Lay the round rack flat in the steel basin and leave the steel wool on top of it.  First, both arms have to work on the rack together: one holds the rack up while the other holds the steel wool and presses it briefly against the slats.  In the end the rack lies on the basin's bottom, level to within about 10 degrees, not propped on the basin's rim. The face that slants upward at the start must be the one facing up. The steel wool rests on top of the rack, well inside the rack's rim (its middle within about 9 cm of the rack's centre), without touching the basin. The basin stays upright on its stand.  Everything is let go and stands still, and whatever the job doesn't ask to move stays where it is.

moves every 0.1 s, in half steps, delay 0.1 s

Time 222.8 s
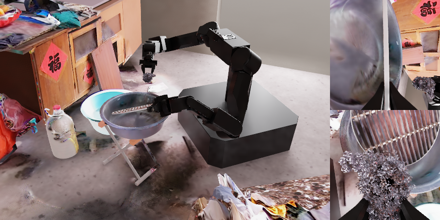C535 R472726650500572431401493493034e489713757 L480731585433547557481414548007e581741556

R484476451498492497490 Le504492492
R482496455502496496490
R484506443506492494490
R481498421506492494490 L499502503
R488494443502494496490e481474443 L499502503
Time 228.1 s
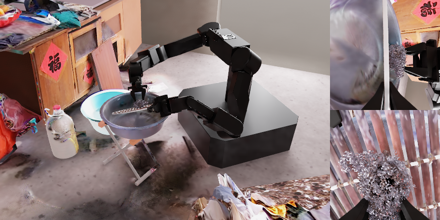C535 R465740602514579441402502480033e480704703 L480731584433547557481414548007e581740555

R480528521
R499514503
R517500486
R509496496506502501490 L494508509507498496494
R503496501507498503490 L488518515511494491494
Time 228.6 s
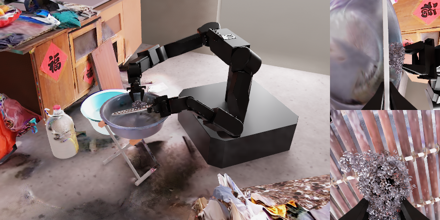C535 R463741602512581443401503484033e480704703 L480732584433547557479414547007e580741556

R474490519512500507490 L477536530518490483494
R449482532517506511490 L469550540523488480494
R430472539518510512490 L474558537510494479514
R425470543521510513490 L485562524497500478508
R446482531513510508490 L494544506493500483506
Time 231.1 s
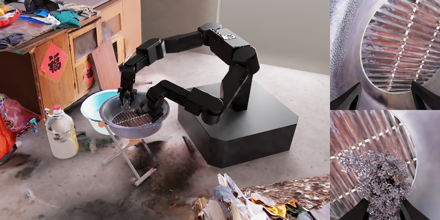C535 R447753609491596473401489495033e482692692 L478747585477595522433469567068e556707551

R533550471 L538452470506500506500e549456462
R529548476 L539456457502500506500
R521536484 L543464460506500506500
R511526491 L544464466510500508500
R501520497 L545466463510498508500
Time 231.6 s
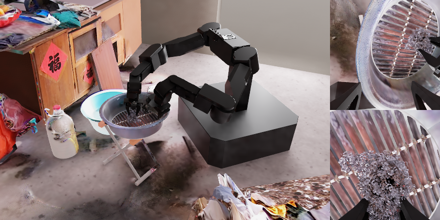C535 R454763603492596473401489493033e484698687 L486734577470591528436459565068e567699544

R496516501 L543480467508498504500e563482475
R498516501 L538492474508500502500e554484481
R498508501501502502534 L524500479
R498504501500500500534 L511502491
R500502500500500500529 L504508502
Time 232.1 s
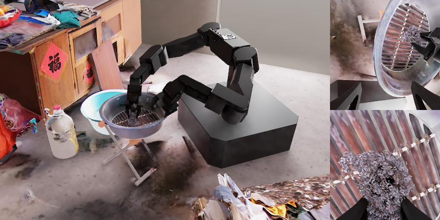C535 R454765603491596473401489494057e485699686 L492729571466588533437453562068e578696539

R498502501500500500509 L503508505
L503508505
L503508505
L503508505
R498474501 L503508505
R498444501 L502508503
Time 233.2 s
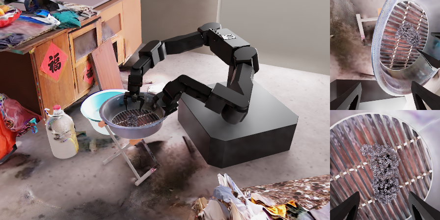C535 R455750605491595472401488494065e482693694 L492729573467588534438453562068e578695539

R517436518484498498500 L503504491
R511430527484496498500 L503506491
R504434524488498501500 L503504491
R505450511491500501500 L503504491
R509458511490498499500 L503504491
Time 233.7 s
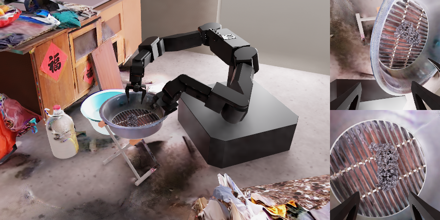C535 R459740609491593464401489494065e479691703 L492729573467588534438453562068e578694539

R507462514490498499500e495478532 L503504491
R501462519490500499500e494474535 L503504491
R494468521 L503502491
R500474514496500501500 L501502494
R504480514
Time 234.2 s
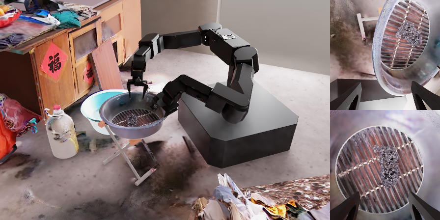C535 R460735611493591460401489493065e478688707 L493729573467588534437453562068e578694539

R503476515494500499500
R500474514493500500500
R498476511
R496478508
R495478503
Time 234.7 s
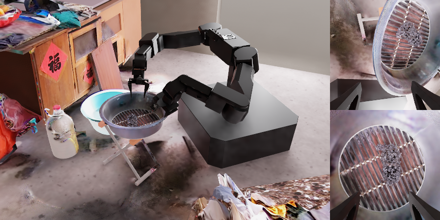C535 R462735613493591459401489493065e478688710 L493729573467588534437453562068e578694539

R495478503
R495478503
R495478503
R495478503
R495478503
R495484503
R495492503
hold
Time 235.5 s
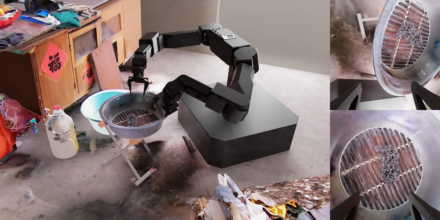C535 R461732613492590457401489493065e478687711 L493729572467588534437453562068e578694539

hold
hold
hold
hold
hold
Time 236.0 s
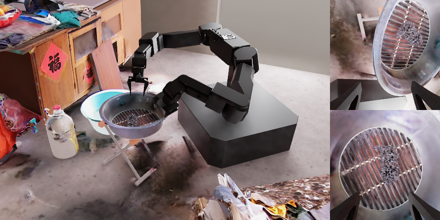C535 R461732613492590457401489494065e478687711 L493729572467588534437453562068e578694539

hold
hold
hold
hold
hold
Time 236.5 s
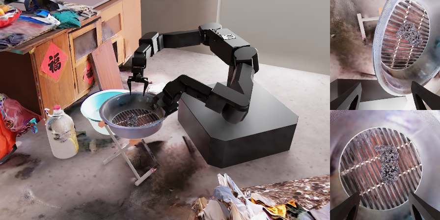C535 R461732613493590457401489494065e478687711 L493729572467588534437453562068e578694539

hold
hold
hold
hold
hold
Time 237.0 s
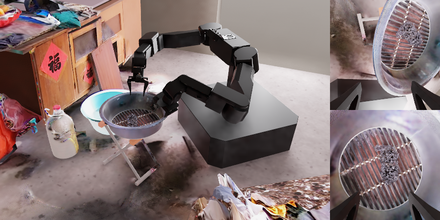C535 R461732613493590457401489494065e478687711 L493729572467588534437453562068e578694539

done
